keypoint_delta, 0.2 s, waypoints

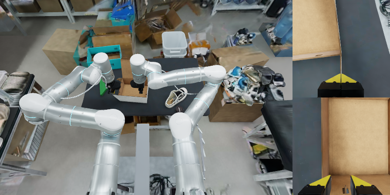R -64 1126 766, 1 100 7, 12 -7 99, 30. L -321 1135 766, -1 100 0, -24 -1 -97, 0. Camera 1266, -2 85 53, 100 2 0

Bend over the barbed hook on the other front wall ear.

R483500487497498483497502492 L471503505500500501500500501
